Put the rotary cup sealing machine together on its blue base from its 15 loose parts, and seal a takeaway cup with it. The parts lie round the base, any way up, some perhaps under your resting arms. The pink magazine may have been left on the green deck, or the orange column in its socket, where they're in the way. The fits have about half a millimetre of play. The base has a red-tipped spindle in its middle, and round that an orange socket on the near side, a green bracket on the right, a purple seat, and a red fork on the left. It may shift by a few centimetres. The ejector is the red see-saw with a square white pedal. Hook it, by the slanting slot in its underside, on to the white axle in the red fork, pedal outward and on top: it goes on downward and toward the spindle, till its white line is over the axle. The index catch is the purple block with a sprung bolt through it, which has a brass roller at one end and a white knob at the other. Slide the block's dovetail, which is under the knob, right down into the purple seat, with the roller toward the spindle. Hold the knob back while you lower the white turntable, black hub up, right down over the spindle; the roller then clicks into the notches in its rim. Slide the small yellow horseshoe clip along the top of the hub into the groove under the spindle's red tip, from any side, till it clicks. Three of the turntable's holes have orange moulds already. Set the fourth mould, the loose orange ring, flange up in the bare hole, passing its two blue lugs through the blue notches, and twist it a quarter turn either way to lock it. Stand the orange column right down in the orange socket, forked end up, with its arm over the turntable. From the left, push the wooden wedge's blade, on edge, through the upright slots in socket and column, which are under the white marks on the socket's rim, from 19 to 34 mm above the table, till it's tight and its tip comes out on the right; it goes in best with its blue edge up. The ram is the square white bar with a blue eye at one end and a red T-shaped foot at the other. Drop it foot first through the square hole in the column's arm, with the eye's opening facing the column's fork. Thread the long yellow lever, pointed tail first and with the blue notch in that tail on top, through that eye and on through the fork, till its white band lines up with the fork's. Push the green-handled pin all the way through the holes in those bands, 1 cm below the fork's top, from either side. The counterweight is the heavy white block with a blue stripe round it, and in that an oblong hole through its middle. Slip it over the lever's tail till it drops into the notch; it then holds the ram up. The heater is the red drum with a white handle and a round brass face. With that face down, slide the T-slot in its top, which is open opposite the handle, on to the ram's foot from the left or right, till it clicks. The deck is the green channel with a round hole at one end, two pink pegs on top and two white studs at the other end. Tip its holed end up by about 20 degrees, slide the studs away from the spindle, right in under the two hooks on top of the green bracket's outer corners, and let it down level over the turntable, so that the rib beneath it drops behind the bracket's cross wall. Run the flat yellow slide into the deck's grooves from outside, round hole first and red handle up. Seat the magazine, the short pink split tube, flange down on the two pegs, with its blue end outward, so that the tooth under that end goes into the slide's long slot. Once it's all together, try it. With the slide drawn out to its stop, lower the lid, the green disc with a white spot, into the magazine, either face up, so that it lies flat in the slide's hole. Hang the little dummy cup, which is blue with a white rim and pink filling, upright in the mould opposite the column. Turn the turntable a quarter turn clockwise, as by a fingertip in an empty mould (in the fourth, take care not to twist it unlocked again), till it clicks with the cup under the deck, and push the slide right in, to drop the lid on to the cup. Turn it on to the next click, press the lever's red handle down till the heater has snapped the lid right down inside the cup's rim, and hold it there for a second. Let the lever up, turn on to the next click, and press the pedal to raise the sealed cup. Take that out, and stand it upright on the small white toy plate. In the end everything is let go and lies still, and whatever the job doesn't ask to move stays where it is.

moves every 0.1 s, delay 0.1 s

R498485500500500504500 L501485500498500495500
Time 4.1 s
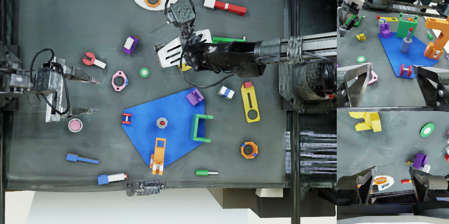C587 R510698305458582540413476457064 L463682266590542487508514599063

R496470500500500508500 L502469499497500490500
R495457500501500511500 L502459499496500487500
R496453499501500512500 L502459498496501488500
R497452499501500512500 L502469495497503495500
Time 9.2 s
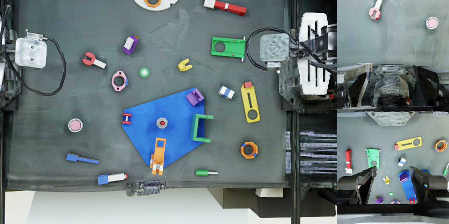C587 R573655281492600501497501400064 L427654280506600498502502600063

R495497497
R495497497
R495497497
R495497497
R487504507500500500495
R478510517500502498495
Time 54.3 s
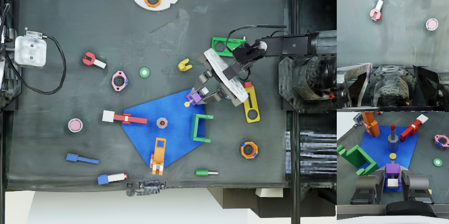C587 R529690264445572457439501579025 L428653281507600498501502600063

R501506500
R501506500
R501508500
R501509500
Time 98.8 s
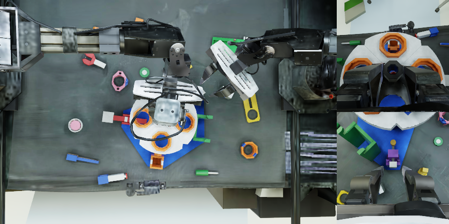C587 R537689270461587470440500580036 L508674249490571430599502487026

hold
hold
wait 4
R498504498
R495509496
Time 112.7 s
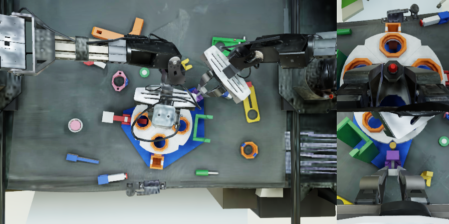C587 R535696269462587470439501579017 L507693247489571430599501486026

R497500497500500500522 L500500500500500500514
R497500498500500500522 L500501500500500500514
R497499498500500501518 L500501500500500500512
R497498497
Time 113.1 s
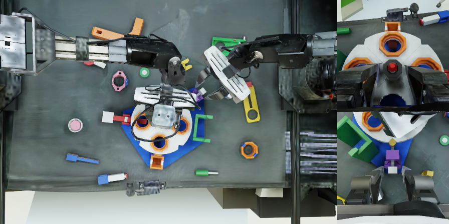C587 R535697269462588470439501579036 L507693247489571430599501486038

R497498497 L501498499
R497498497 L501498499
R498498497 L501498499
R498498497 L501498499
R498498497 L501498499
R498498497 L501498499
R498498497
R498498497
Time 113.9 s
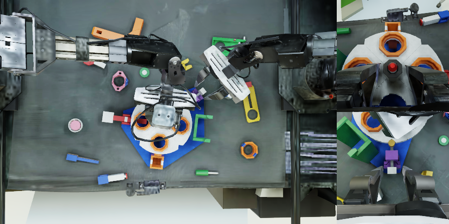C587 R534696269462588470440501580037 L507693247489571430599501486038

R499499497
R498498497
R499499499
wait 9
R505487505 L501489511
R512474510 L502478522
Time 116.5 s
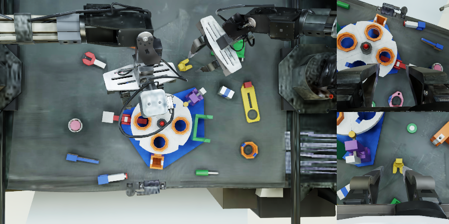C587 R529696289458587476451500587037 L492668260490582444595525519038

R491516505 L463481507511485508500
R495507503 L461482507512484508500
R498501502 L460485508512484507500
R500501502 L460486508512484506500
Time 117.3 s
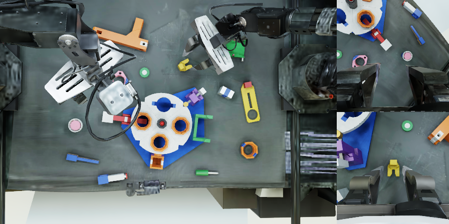C587 R526701290457587476453501588037 L467655266495593464571529564038

L462498512511482504500
L462500513510482504500
L463502514510481503500
L464503514510481502500
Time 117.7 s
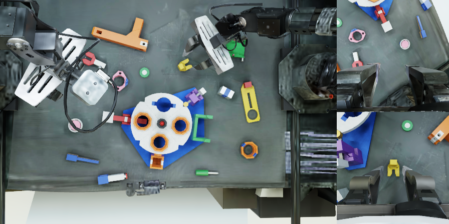C587 R526701290457587476453501588037 L454652270500597474551522583038

L464505514510481502500
L465506515509481502500
L478507511507488502500
L481508510506490502500
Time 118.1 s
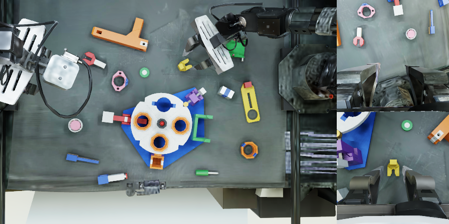C587 R526701291457587477454501589037 L442651274505599484530514595038

L481509510506489502500
L481509511506488501500
L487509508505493501500
L490509507504494502500
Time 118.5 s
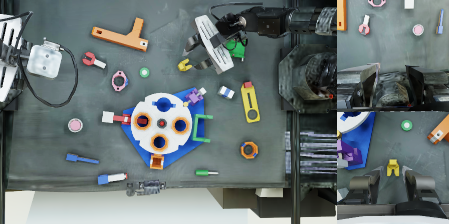C587 R526701291457587477454501589037 L434651277508599490515508599038

L491509507504494502500
L491509507504494502500
L492509507504495502500
L493509506504496502500
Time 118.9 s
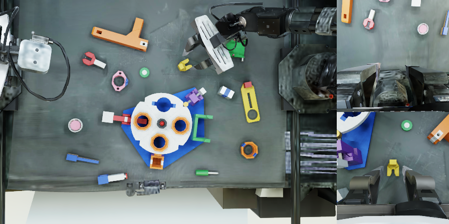C587 R526701291457587477454501589037 L432651278510599493508506599038

L493509506503495502500
L492509506503495502500
L495509505503497503500
L498508505503499503500
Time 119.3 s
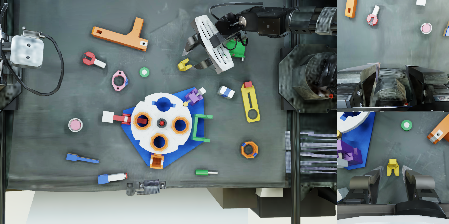C587 R526701291457587477454501589037 L429652279511599495502504600038

L500508504502500503500
L500508503502500503500
L500508503502500503500
L501508503502500503500
L501508503502500503500
L501508503502500503500
L501508503502500503500
L501508503502500503500
L501508503502500503500
L501508503502500503500
L501508503502500503500
L501508503502500503500
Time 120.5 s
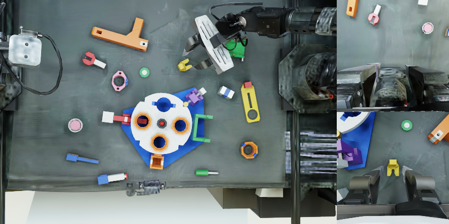C587 R526701291457587477454501589037 L428652280511599496501504600038

L501506502
L501506502
L501505502
L501505502
L501505502
L501505502
L501505502
L501504501
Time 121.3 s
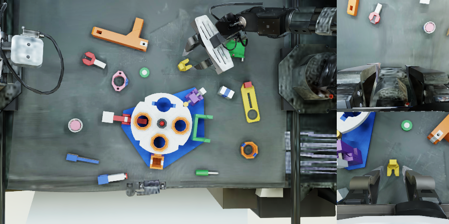C587 R526701291457587477454501589037 L428653280510599497501503600038

L501503501
L501503501
L501503501
L501503501
L500504501
L500503500
L500503500
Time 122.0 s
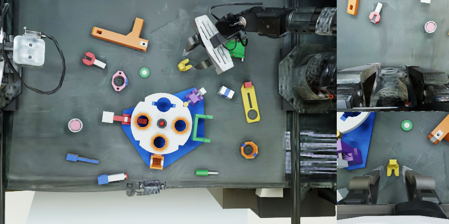C587 R526701291457587477454501589037 L428653280509600497501503600038

L500502500
hold
hold
L501502500
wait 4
R496506499
R494513496
R492515496
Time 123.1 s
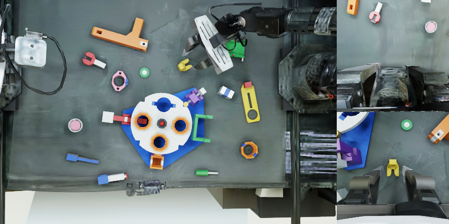C587 R526703291457587477454501589037 L429654280509600498501502600038

R492513495
R492510496
R494505497
R494504497
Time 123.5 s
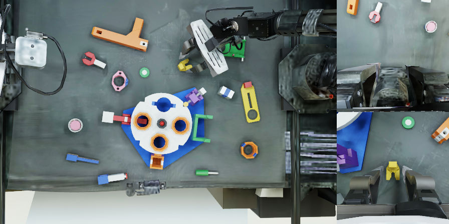C587 R524707289457587477454501589037 L429654280509600498501502600038

R494505498
R494506497
R493506497
R494505497
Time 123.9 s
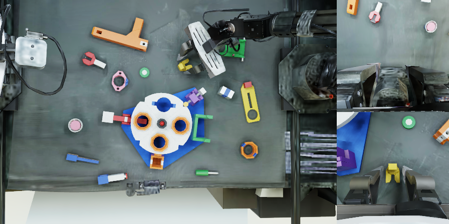C587 R523709289457587477454501589037 L429654280509600498501502600038

R496502498
R497500498
R497499499
R497498499
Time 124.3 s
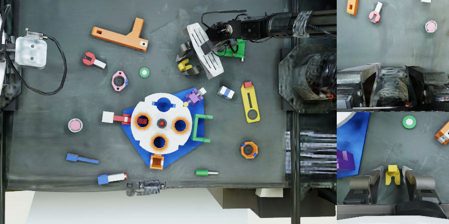C587 R522711289457587477454501589037 L429654280509600498501502600038

R497499499
R498499499
R498499499
R498498499
R498498499
R498499499
R498498499
R498498499
R498498499
R498499499
R498498499
R498498499
R498499499
R498498499
R498499499
R498499499
R498499499
R498499499
R499499498
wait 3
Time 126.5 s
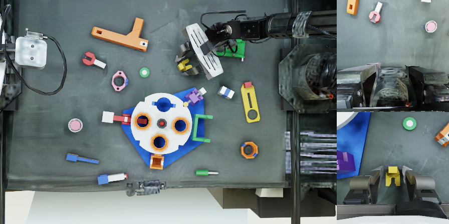C587 R522710288457587477454501589037 L429654280509600498501502600038

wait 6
R499499501501500500462
R500500500500500500462
R500500500500500500477
R500500500500501500485
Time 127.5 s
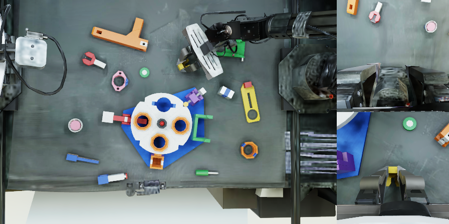C587 R522710288457587477454501589016 L429654280509600498501502600038

R500500500500501499485
R500500500500500499485
hold
hold
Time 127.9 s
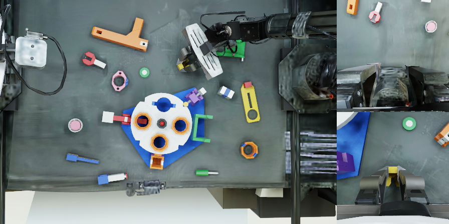C587 R522710288457588477454500589016 L429654280509600498501502600038

hold
hold
R498484499500500501490
R497468498500499501490
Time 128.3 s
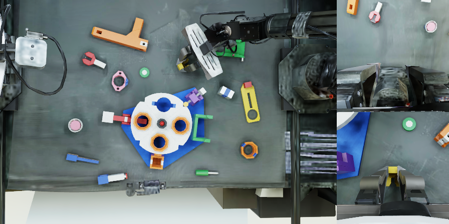C587 R521710288457588477454501589016 L429654280509600498501502600038

R488456490501493504490
R481452483502488507490
R475451476503485509490
R472449473503484510490
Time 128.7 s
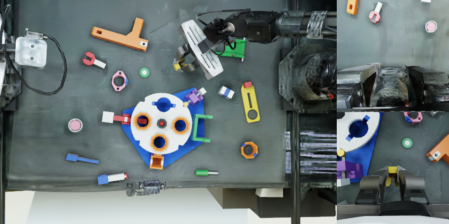C587 R517696285455585474447497585016 L429654280509600498501502600038

R474447470502484511490
R477447469502484511490
R480445468503483511490
R483444467504483511490
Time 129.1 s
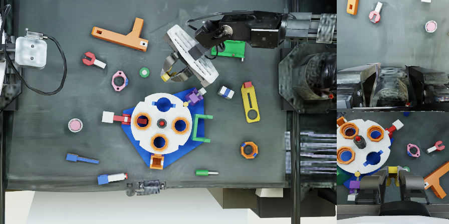C587 R507676274450580466431487572016 L429654280509600498501502600038

R487450465504483510490
R490456465504483508490
R493476463503482503490
R495493462503481498490
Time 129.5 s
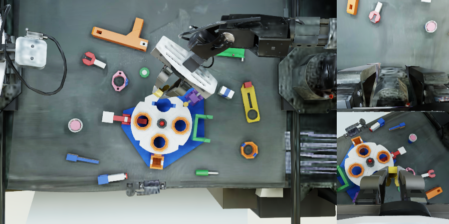C587 R503662262451577459420479556016 L429654280509600498501502600038

R498512464503482493490
R499521465503482491490
R500519474502486493490
R501520475502487493490
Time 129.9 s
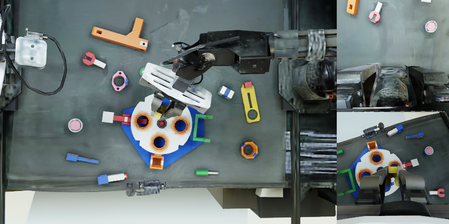C587 R503667250468582453408486538016 L429654280509600498501502600039

R502520477502488493490
R503519476502488493490
R501512484502492496490
R501509487502493497490
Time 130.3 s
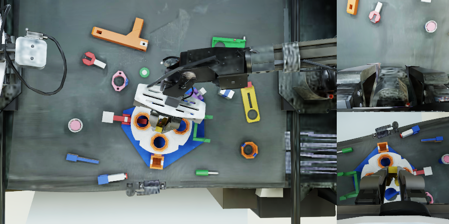C587 R504673244480585451404493527016 L429654280509600498501502600039

R501509489501493497490
R502509488501493497490
R502507489501494498490
R502505491501495498490
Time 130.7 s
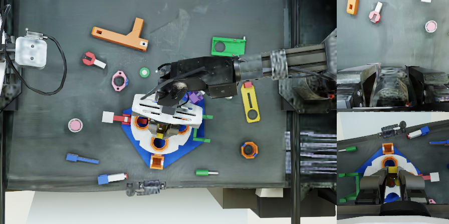C587 R505677240488587452402497520016 L429654280509600498501502600039

R501505492500495498490
R501504493500496499490
R501504493500496499490
R501504493500496499490
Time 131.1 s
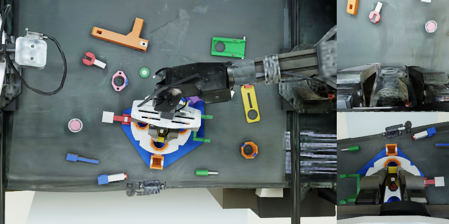C587 R506679238492587452401500516016 L429654280509600498501502600039

R500502495500497500490
R499499497
R499498498
R499498498
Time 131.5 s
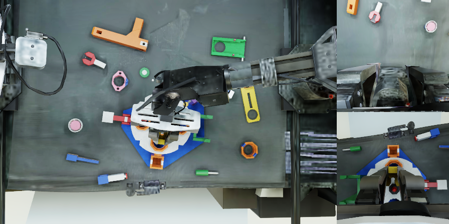C587 R506680237495587452401501514016 L429654280509600498501502600039

R499498498
R499498498
R499498498
R499498498
R499498499
R499498499
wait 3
R500502501
R499504502
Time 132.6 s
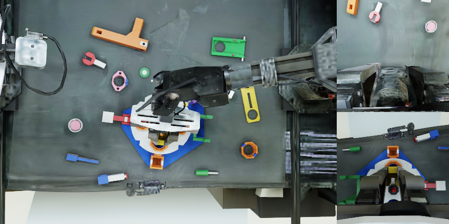C587 R506680236494587452401501513016 L429654280509600498501502600039

R499507503
R499508504
R500508505
R501509505
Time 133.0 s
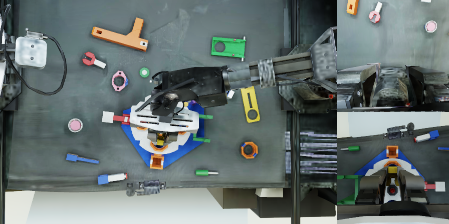C587 R505681236494587451401499512016 L429654280509600498501502600039

R501509506
R502507505
R502505506
R502505505
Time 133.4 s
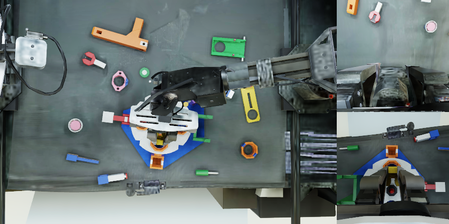C587 R505682236494587451401499512016 L429654280509600498501502600039

R502505505
R502505505
R502505505
R502505505
R502505505
R502505505
R502505505
R502504505
R502504505
R502504505
R502504505
R502504505
R501503504
R501502502
hold
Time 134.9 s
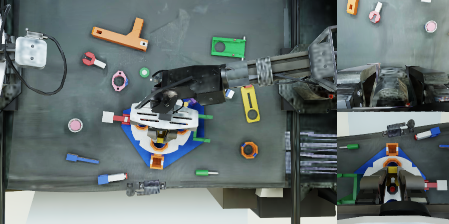C587 R506683238494587452401500512016 L429654280509600498501502600039

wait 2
R500501501
R501502501
R502503502
R501503503
R501502502
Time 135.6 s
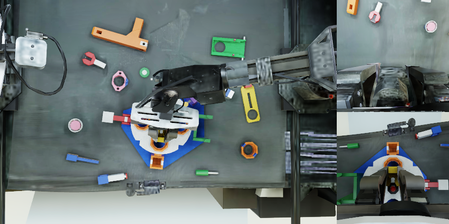C587 R506684238494587452401501513016 L429654280509600498501502600039

R500502502
R501504501
R501505501
R500505501
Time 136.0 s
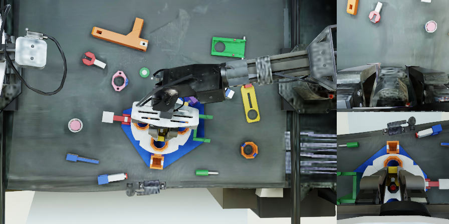C587 R506685239494587451401500513016 L429654280509600498501502600039

R500506501
R500507501
R501507502
R500506501
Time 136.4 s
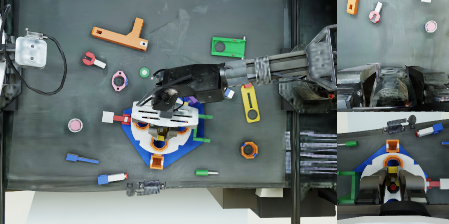C587 R506686239494587451401500513016 L429654280509600498501502600039

R500506501
R500506501
R500506501
R500505501
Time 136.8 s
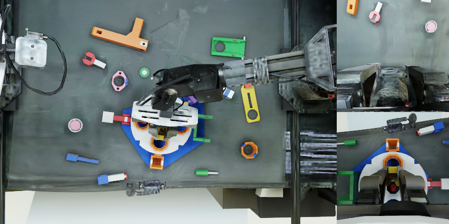C587 R506688239494587451401500513016 L429654280509600498501502600039

R500504500
R500504501
R500504501
R501504501
R500504501
R501504501
R501504501
R501504501
R500504501
R501504501
R501504501
R501504501
R501502502
R500500503
R501500506
R501500508
R501501511
R501500512
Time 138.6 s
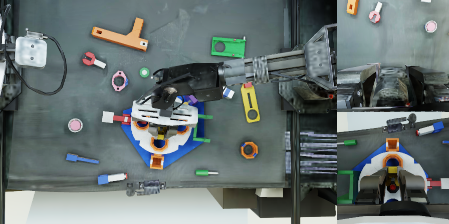C587 R506688240494587451401500513016 L429654280509600498501502600039

R501499513
R502500514
R502499511
R501499510
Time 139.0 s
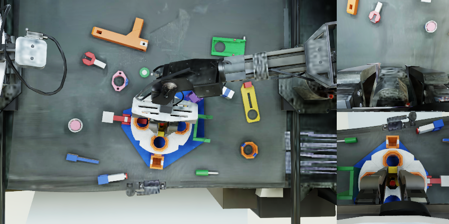C587 R506688242494587451401500512016 L429654280509600498501502600039

R501499507
R500499507
R500500507
R500500507
R500499507
R500499507
R500499507
R500499505
R500499503
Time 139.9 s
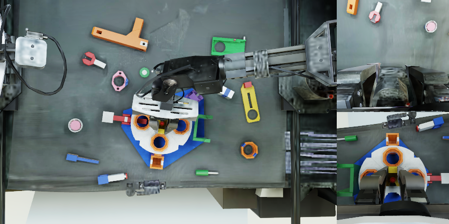C587 R506688243494587451401501513016 L429654280509600498501502600039

R500499502
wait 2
R500499501501500500514
R500499501501500500514
R499499501501500500511
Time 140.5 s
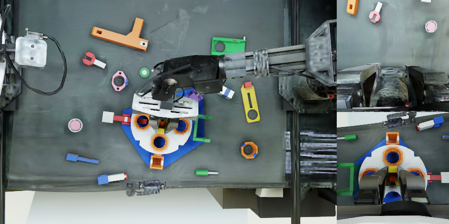C587 R506688244494587452401501513022 L429654280509600498501502600039

R500497497
R500497494
R500497494
R500497494
R500497494
R500497494
R500497494
R499497495
R499497495
R499497495
R500497496
R499497496
R499497496
